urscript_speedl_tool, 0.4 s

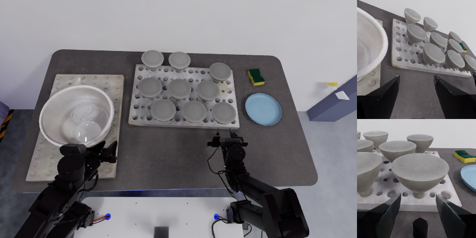R 269 822 351, 0 28 96, 100 0 0, 53. L -200 699 234, 36 42 83, 88 -46 -15, 54. Camera 925, 6 90 44, 100 -7 0

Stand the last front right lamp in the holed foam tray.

speedl(in_tool([0.023, 0.001, -0.026, 0.00, -0.01, -0.01]), a=5) # right
rq_move(105) # right
speedl(in_tool([0.000, 0.000, 0.000, 0.00, 0.00, 0.00]), a=5) # left
rq_move(105) # left
